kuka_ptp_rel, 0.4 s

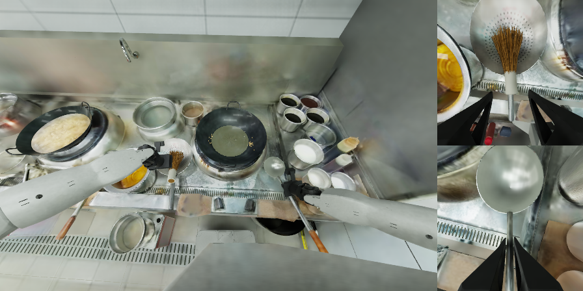R joints -36 -72 90 111 -86 -11 -33, 394 -313 63, 48 9 -87, 19 -98 0, 14. L joints 43 72 -76 -110 120 31 -50, 472 348 165, 24 2 -97, 9 -100 1, 65. Torso joints -126. Base. Camera 160 61 846, 54 0 -84, 0 -100 0

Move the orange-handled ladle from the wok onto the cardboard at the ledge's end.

R: PTP_REL {A1 0.38, A2 0.94, A3 0.25, A4 -1.71, A5 0.58, A6 0.77, A7 0.72}
R: GRIP(0.0)
L: GRIP(66.0)
